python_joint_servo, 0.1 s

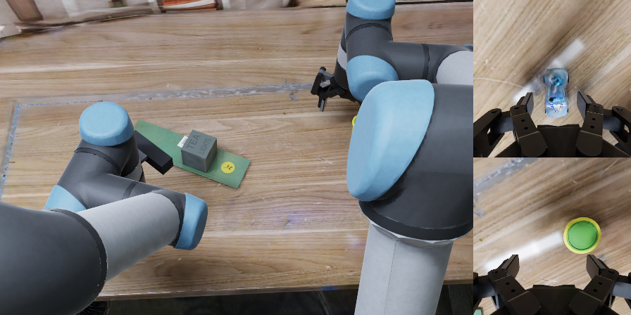R joints -188 -62 98 -125 -90 19, 629 -202 74, 0 0 -100, -45 -89 0, 85. L joints -201 -79 131 -142 -90 24, 440 224 32, 0 0 -100, -71 -71 0, 56. Camera -104 66 1009, 56 -4 -82, -7 -100 0
right.servo_j([-3.275, -1.087, 1.706, -2.187, -1.568, 0.331])
right.gripper.move(0.085)
left.servo_j([-3.507, -1.375, 2.292, -2.486, -1.572, 0.417])
left.gripper.move(0.056)

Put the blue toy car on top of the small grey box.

left.servo_j([-3.513, -1.345, 2.295, -2.516, -1.572, 0.413])
